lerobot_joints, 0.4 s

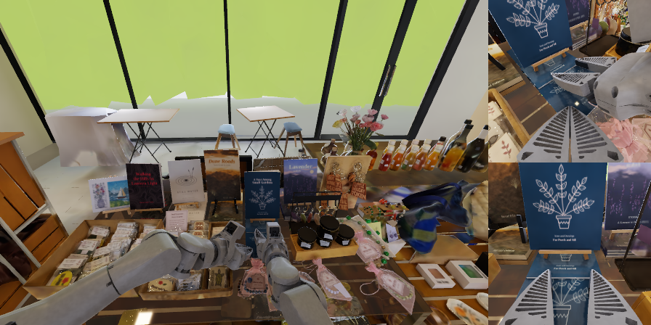R joints -60 1 -22 -102 5 -29 -23, 610 -69 22, 88 2 -47, 2 -100 1, 71. L joints 34 44 44 -117 -51 48 12, 523 4 21, 53 -47 -70, -66 -75 0, 0. Base. Camera 48 24 675, 87 0 -50, 0 -100 0
{"right_j1.pos": -60.2, "right_j2.pos": 1.0, "right_j3.pos": -21.9, "right_j4.pos": -101.7, "right_j5.pos": 5.5, "right_j6.pos": -28.7, "right_j7.pos": -22.9, "right_grip.pos": 59, "left_j1.pos": 34.3, "left_j2.pos": 44.4, "left_j3.pos": 44.1, "left_j4.pos": -117.4, "left_j5.pos": -51.0, "left_j6.pos": 48.2, "left_j7.pos": 12.4, "left_grip.pos": 0, "forward.pos": 0.0, "left.pos": 0.0, "turn_left.pos": 0.0}

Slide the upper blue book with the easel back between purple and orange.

{"right_j1.pos": -57.5, "right_j2.pos": 1.6, "right_j3.pos": -21.5, "right_j4.pos": -98.9, "right_j5.pos": 5.7, "right_j6.pos": -28.7, "right_j7.pos": -22.6, "right_grip.pos": 59, "left_j1.pos": 34.2, "left_j2.pos": 44.3, "left_j3.pos": 44.2, "left_j4.pos": -117.3, "left_j5.pos": -51.2, "left_j6.pos": 48.7, "left_j7.pos": 12.5, "left_grip.pos": 0, "forward.pos": -0.2, "left.pos": -0.1, "turn_left.pos": 0.0}
